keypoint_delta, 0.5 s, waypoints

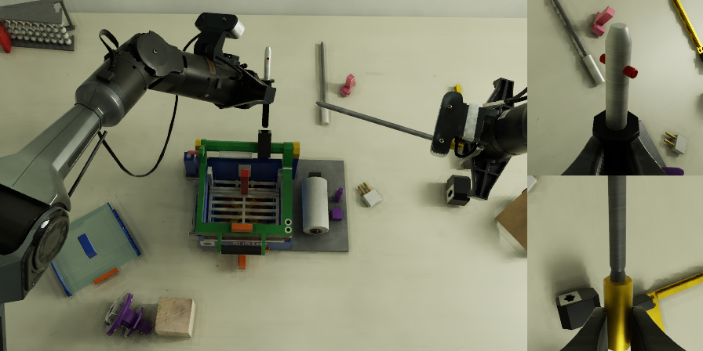R 321 686 367, -6 94 33, 26 -31 92, 15. L 24 688 452, 70 67 26, 69 -53 -50, 14. Camera 849, 3 91 42, 100 -4 0

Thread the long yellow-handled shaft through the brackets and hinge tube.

R500535524523500498507510473 L501500500489509507508494494
